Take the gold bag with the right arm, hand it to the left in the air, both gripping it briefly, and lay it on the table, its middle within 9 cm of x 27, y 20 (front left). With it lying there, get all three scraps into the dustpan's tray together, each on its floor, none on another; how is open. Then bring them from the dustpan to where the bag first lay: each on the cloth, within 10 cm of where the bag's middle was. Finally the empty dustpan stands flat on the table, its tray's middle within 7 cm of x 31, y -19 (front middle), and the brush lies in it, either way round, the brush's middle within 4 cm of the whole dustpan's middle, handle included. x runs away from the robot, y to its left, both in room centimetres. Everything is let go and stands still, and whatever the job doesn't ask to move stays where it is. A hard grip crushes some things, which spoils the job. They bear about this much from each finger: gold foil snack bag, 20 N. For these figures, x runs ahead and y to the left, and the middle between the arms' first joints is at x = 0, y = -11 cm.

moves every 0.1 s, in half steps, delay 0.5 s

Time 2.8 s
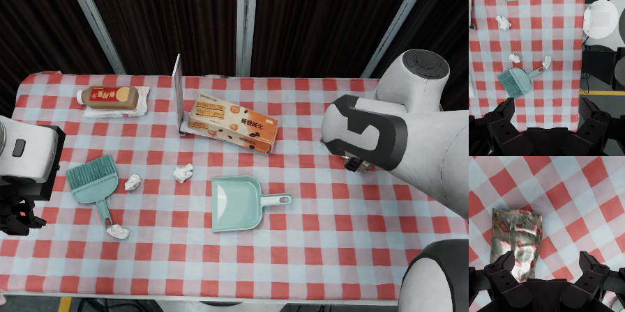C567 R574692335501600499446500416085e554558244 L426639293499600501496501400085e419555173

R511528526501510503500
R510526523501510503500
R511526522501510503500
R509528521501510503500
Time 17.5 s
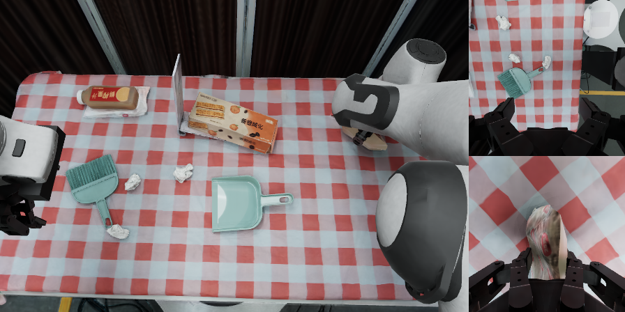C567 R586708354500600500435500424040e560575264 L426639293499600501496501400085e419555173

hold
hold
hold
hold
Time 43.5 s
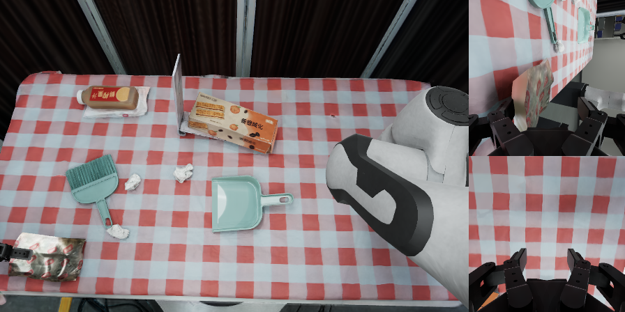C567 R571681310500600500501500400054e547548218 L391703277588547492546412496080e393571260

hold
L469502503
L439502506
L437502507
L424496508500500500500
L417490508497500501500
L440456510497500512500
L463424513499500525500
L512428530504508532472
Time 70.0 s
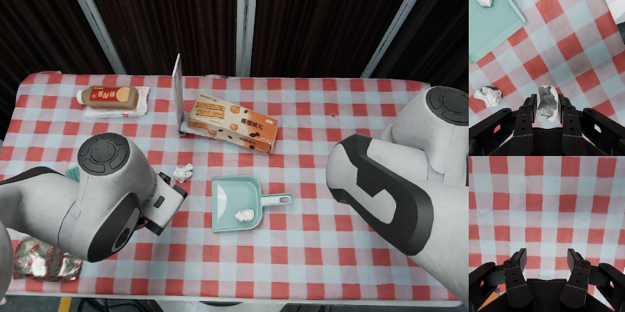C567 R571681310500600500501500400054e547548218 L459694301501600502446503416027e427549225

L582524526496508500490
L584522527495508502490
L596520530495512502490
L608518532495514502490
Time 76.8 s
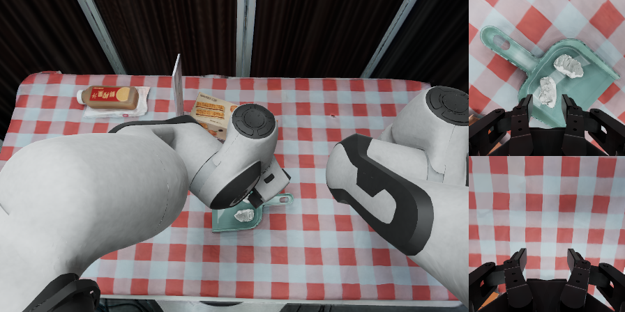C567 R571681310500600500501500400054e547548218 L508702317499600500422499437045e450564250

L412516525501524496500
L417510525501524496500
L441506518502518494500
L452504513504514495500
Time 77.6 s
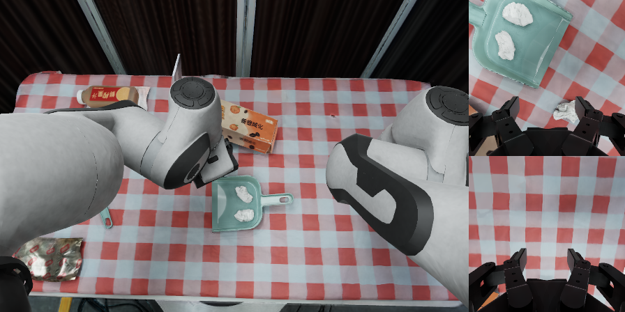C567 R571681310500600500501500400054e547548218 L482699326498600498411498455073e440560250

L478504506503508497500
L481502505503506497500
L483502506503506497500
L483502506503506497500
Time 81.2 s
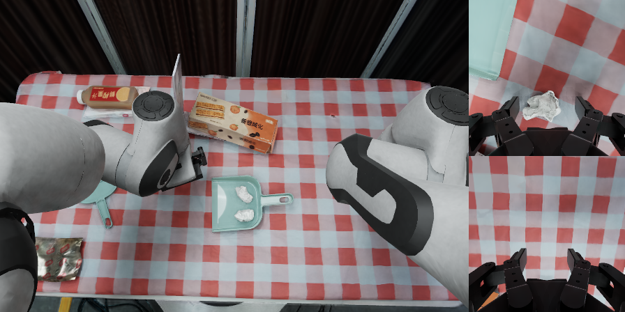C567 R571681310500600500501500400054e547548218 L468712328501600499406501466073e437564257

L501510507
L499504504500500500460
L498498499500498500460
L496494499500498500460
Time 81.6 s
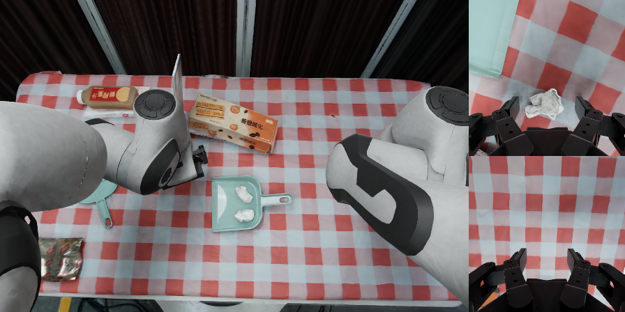C567 R571681310500600500501500400054e547548218 L469712329501600499406501466073e437565258

L497494497500498500460
L497494497500498500460
L497494497500498500460
L497494497500498500460
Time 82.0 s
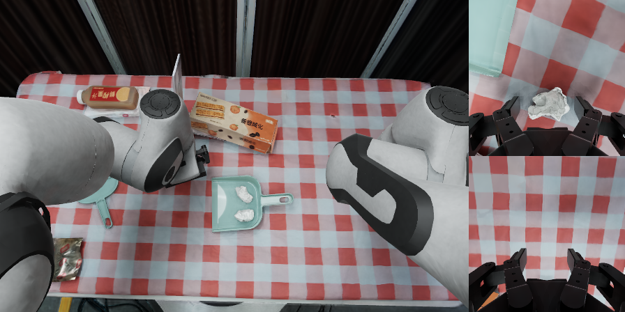C567 R571681310500600500501500400054e547548218 L470715331500600499405500467064e438567260

L497494497
L497494497
L497494497
L498494495
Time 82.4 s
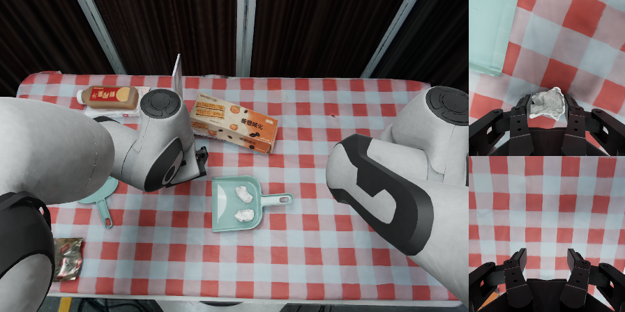C567 R571681310500600500501500400054e547548218 L470715331500600499406500467041e438567260

L500450494
L501406492
L509388484500492500490
L518386477500482500490
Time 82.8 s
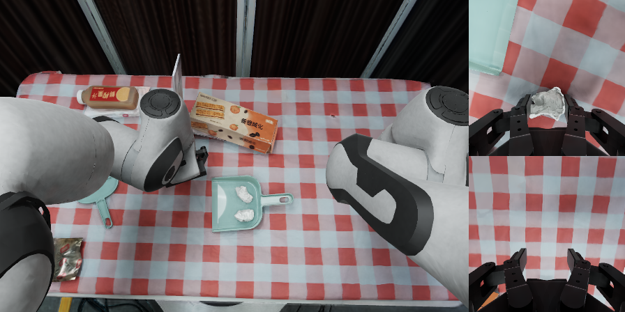C567 R571681310500600500501500400054e547548218 L470715331500600499406500466041e438567260

L530422462498466499490
L542460450498456499490
L552492445496450499490
L559508444497448497490
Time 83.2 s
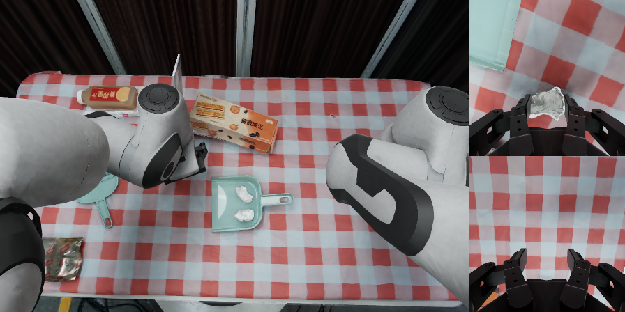C567 R571681310500600500501500400054e547548218 L470709332500600500406500466041e437565257

L559510448497446497490
L557506454497446497490
L556502458500444496490
L553500459500444496490
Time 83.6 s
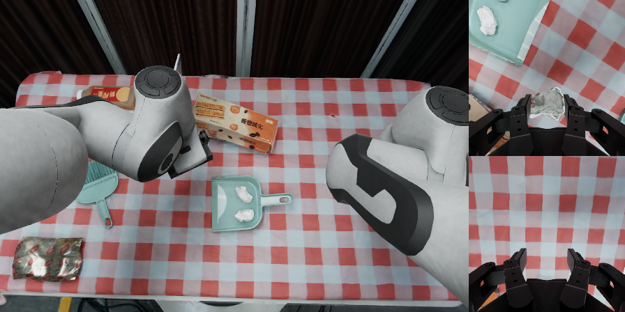C567 R571681310500600500501500400054e547548218 L473695329499600501413500451041e435558248

L554498457500444496490
L554498457500444496490
L556498458500444496490
L556498456500444496490
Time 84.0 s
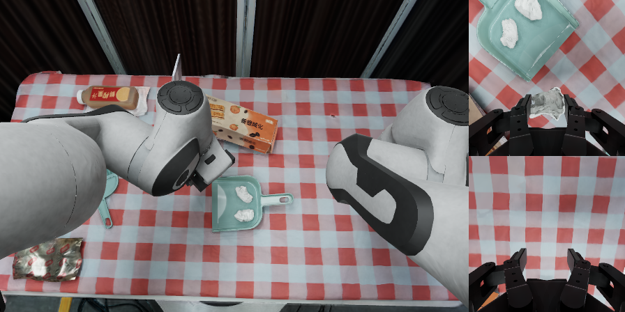C567 R571681310500600500501500400054e547548218 L481697322498600500430499429041e438557245

L550516460500448496490
L545534464500452496490
L531552476500468496490
L520562487498482495490
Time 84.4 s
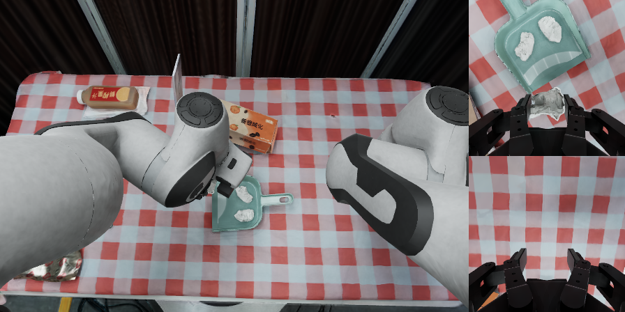C567 R571681310500600500501500400054e547548218 L488697317498600500453499412041e441557243

L512566496498492495490
L511564500498494495490
L512556503499496497490
L513546501
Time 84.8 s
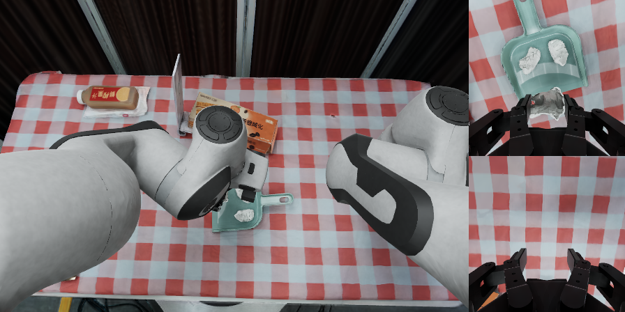C567 R571681310500600500501500400054e547548218 L494697311498600501476500403041e443557242

L514538501
L516534504
L516534504
L515536506
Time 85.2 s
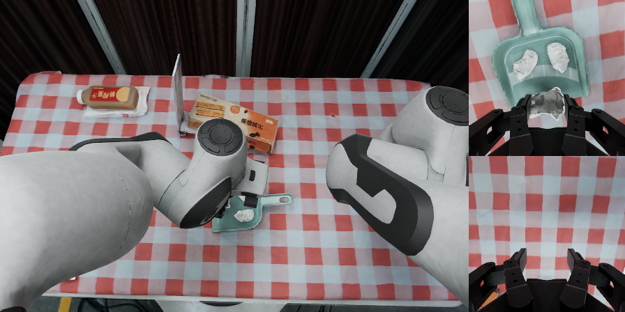C567 R571681310500600500501500400054e547548218 L495704310499600501480500402041e446559245

L515532506
L515528506
L517522507
L517518507
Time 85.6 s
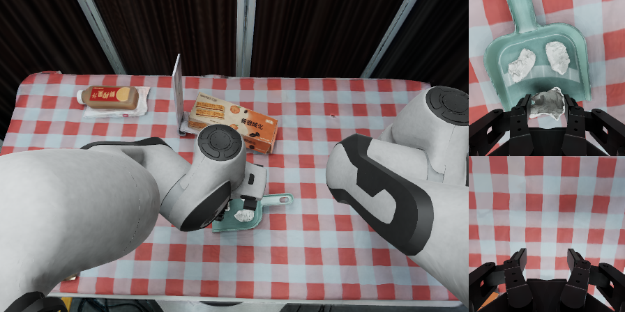C567 R571681310500600500501500400054e547548218 L495708309499600500481500402041e447561247

L517516507
L513512505
L507508505
L501502503
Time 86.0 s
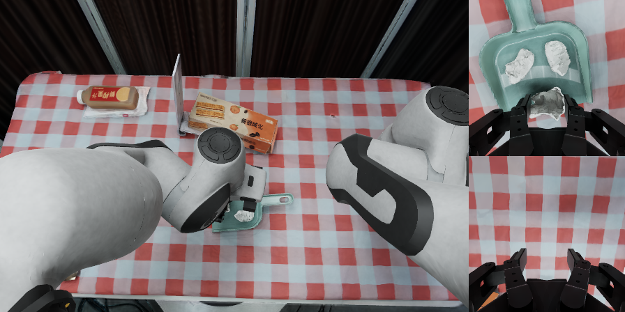C567 R571681310500600500501500400054e547548218 L495710309499600500481500402041e448562248

hold
L496496499
L496496499
L497496497
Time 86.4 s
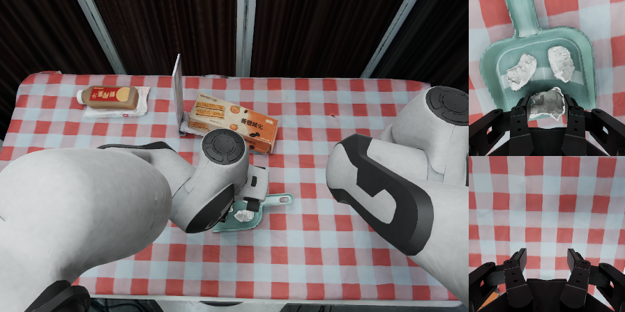C567 R571681310500600500501500400054e547548218 L497712310500600500482500402041e450563249

L497496497
L497496497
L497496497
L497496497
L497496497
L497496497
L497496497
L497496497
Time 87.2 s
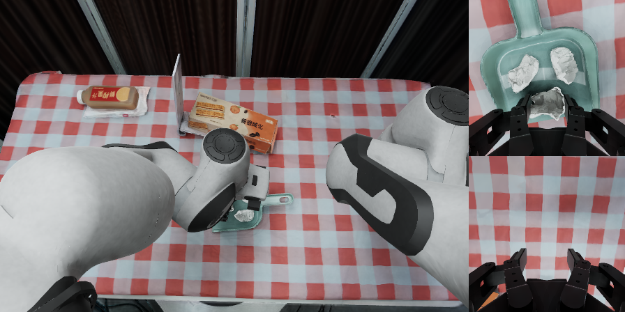C567 R571681310500600500501500400054e547548218 L497712310500600500482500402041e451564250

L497496497
L497496497
L498496499
L498498499
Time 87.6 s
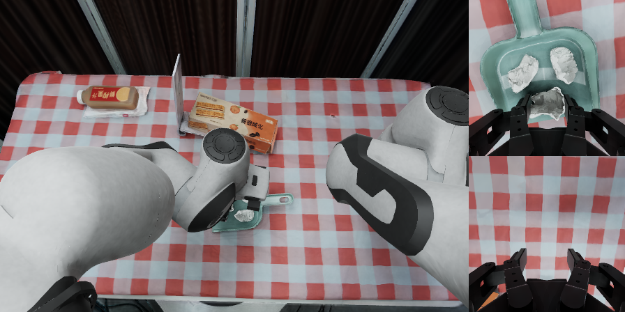C567 R571681310500600500501500400054e547548218 L497712310500600500482500402041e451564250

hold
hold
hold
hold
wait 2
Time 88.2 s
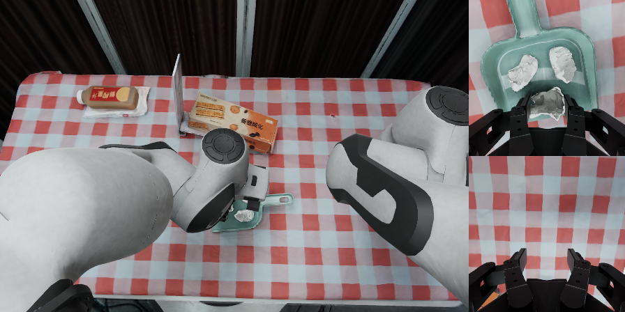C567 R571681310500600500501500400054e547548218 L497712310500600500482500402041e450564249

L503502499498500499514
L503502499498500499510
L502502501498500499510
L502502501500500500505
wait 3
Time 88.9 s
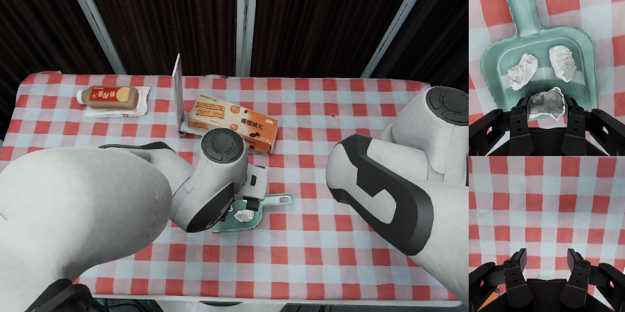C567 R571681310500600500501500400054e547548218 L496712310500600500482500402041e450563249

hold
hold
hold
hold
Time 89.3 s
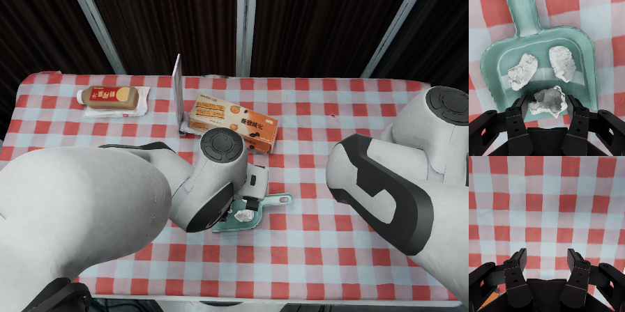C567 R571681310500600500501500400054e547548218 L497712310500600500482500402051e450563249

L497472501
L497442501
L496414500
L467410497500510500493
L438418494500522500493
L431442490498522499493
L412468484497524501500
L404486481497528501500
L400496480497532501500
L427496484500524500500
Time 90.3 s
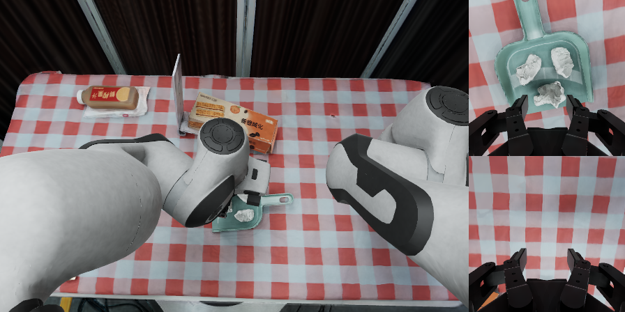C567 R571681310500600500501500400054e547548218 L497705311500600500481500402051e447560246

R471508502 L428494486501524498500
R444518501 L425492487501526496500
R418528502 L412492489501532498500
R427528499 L428490491503524499500
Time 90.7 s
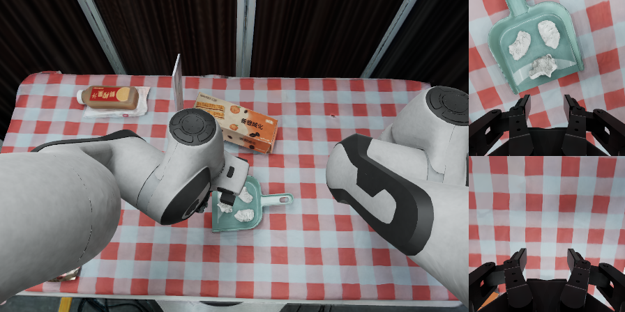C567 R571681310500600500501500400054e547548218 L484699311500600500466500406044e440556241

R420532500 L424490491503524499500
R419536502 L420490490503526497500
R410542505 L409492490503532499500
R428536503 L426492490503524499500
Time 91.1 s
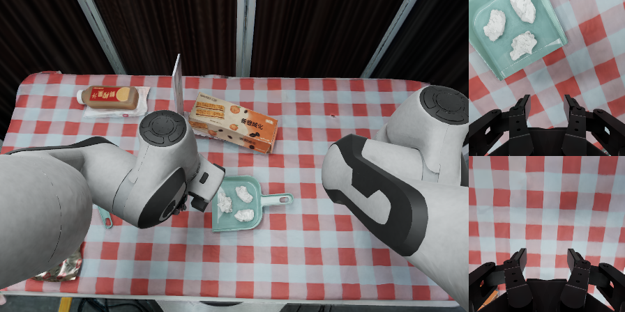C567 R569681310500600500502500400054e547548218 L475699310500600499455499411044e436554239

R425538505 L424492491503524499500
R423538504 L422492490503526499500
R413542506 L411492490503532499500
R429536504 L428492493503522497500
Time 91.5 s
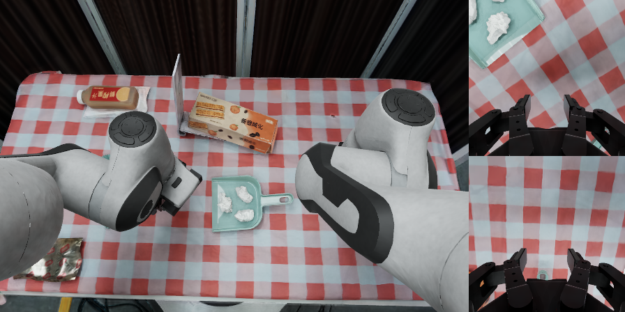C567 R556684310500600498503498400054e545548219 L462700310500600498441498419044e432553238

R425538505 L424492491503524497500
R423538504 L422492490505526498500
R418538506 L418492491504530500500
R429534506 L432492492503522499500
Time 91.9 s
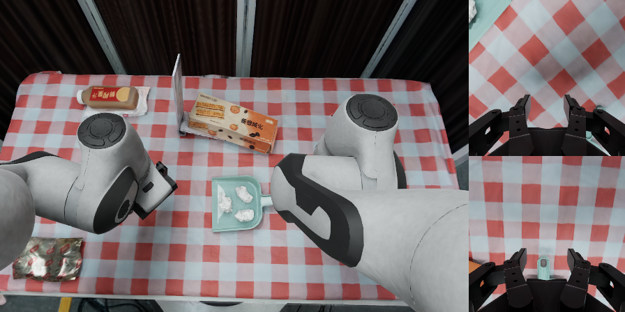C567 R547687310499600498502498400054e545549222 L452700309500600498432498427044e429552236

R449526508 L438492493503520499500
R472518510 L447492492503518499500
R487512512 L454492492503518499500
R491510512 L458492492503516499500
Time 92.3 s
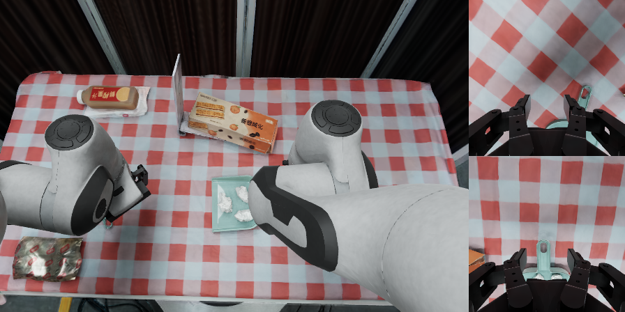C567 R535692310500600498502498400054e544550225 L439700309500600498421499439044e426551235

R491510512 L464492494503512499500
R493512508 L470490494503510499500
R493510506 L474490494504508500500
R497506503 L476490495504508500500
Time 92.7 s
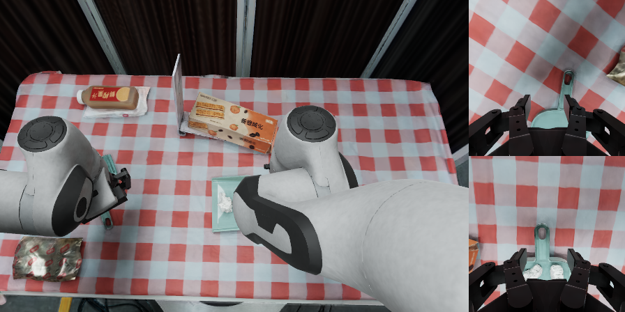C567 R528694309500600498503498400054e544551228 L430701308500600498415499448044e424551235

L477492493503508499500
L475492492503508499500
R502496501 L481492494
R503496499 L485492494
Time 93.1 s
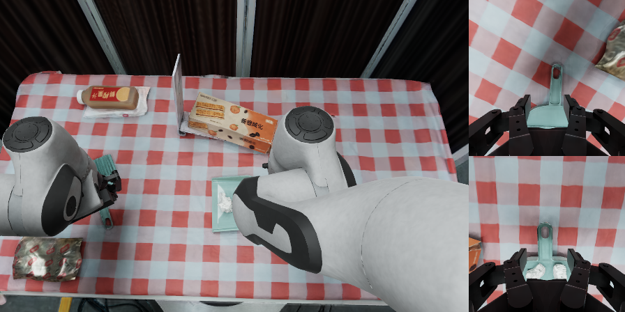C567 R527695310500600500501500400054e544551229 L425701308500600498411499454044e422551235

L491490494
L494490493
L496490494
L496490494
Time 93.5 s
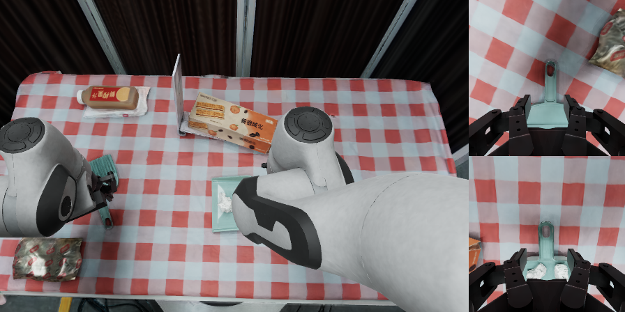C567 R527696311499600500501500400054e544552231 L422701308500600498409499458044e422551235

L496492494
L497494497
L499496497
hold
hold
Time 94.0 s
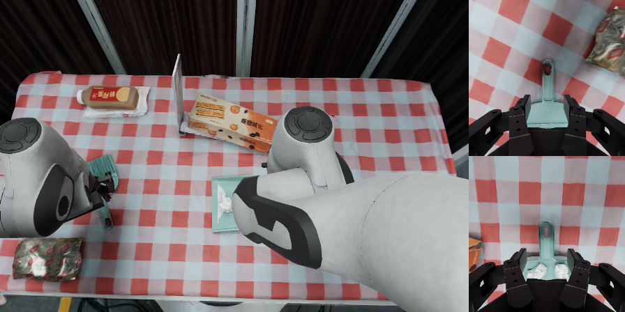C567 R527696311499600500501500400054e544552231 L421701308500600498409499458044e422551234

hold
L501504503
L501504503
L501504503
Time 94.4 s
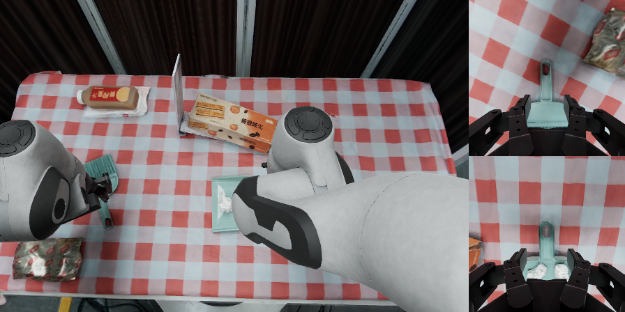C567 R527696311499600500501500400054e544552231 L420700307500600499409500458044e421550232

L501504503
L501504503
R501500496 L501504503
R501500496 L501504503
R501502496 L501504503
L501504503
L501504503
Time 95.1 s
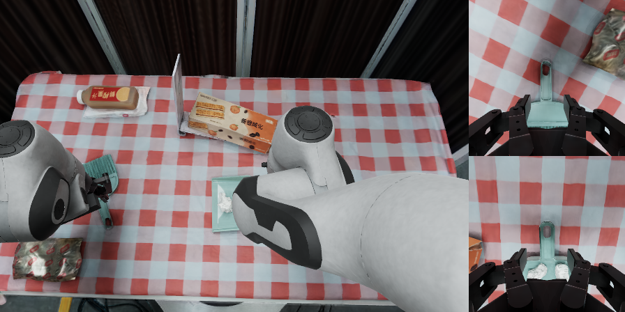C567 R527696311500600500501500400054e544551230 L420699307501600500409500458044e421550232

L501504503
hold
hold
hold
hold
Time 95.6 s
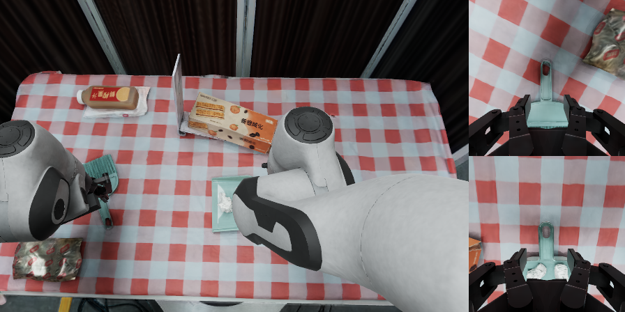C567 R527696311500600500501500400054e544551230 L420699307501600500409500458044e421550232

hold
hold
hold
hold
hold
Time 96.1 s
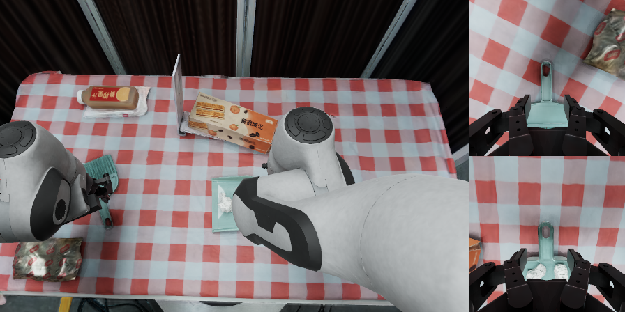C567 R527696311500600500501500400054e544551230 L421700307501600499409500458044e421550233

hold
hold
R499522502
R499544502
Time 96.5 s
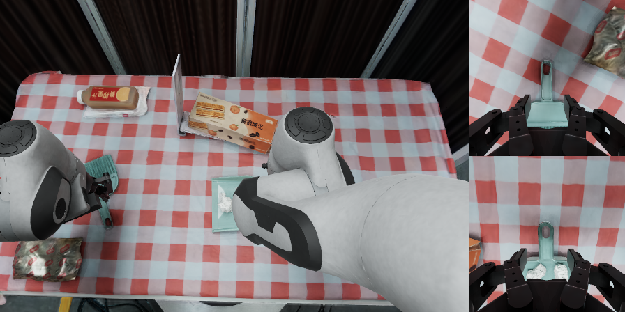C567 R527696311500600500501500400054e544551230 L421700307500600500409500458044e421550233

R497560501
R490576504
R483576506500504506500
R482572508500504506500
R481558510500504506500
R484544513500504506500
R483530517500504504500
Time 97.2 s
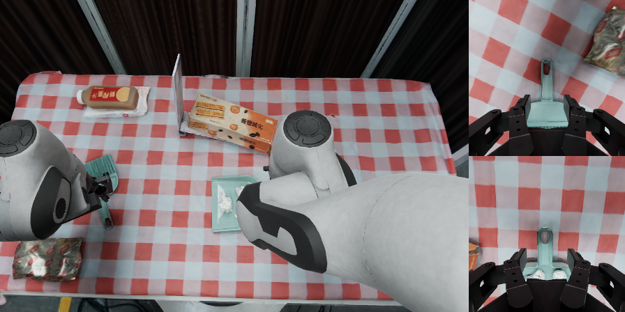C567 R529697310502600500503500400054e545552231 L421700307500600500409500458044e421550233

R484522519
R484518519
R484518517
R485518516
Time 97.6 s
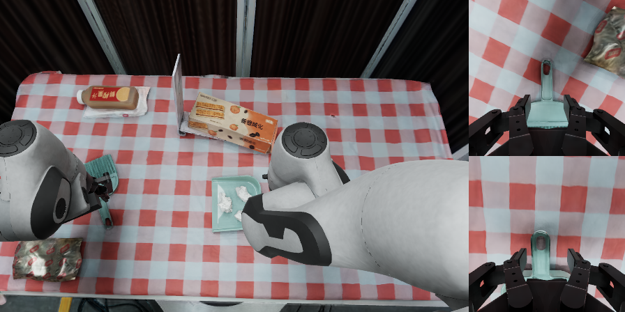C567 R529705309502600500503499400054e547555238 L421700307500600500409500458044e421550233

R486518514
R488518513
R490516509
R495510507499502502460
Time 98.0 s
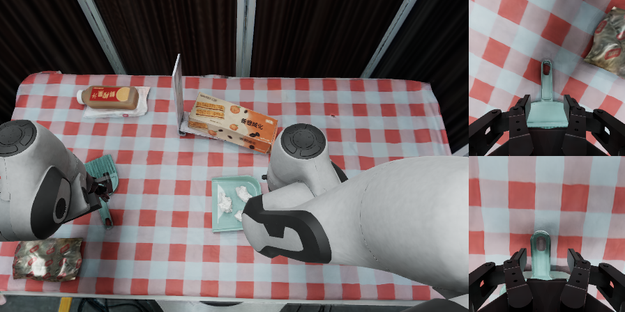C567 R529707309502600499503499400054e547555240 L421700307500600499409500458044e421550233

R499504504499500502460
R499496502500500500460
R503494499500500500462
R501494496500500500467
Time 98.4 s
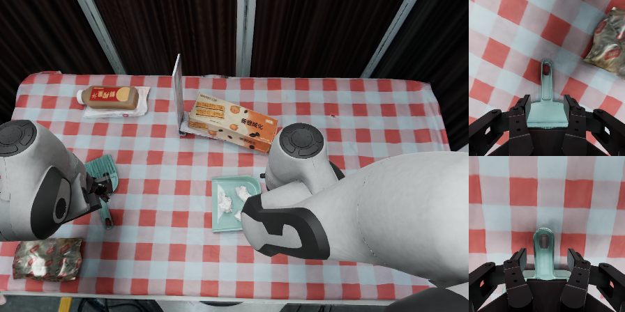C567 R527708310501600500501500400054e547556242 L421700307500600499409500458044e421550233

R501494496500500500467
R501494496500500500467
R501494496
R501494496
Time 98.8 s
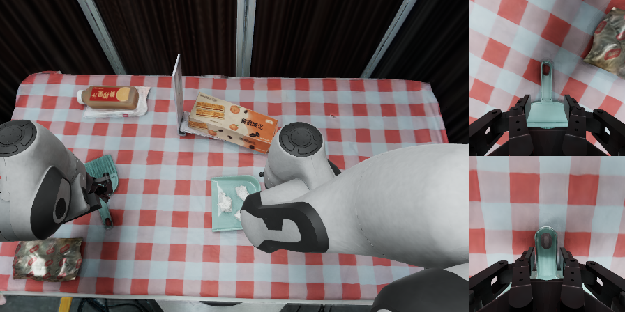C567 R527710311500600499501499400033e548558244 L421700307500600499409500458044e421550233

R501494496
R501494496
R518462488501502503490
R535430477501504507490
R565430477500510506490
R592442474499514502490
R607462476499518497490
R575482478498514499490
R571494483497514501490
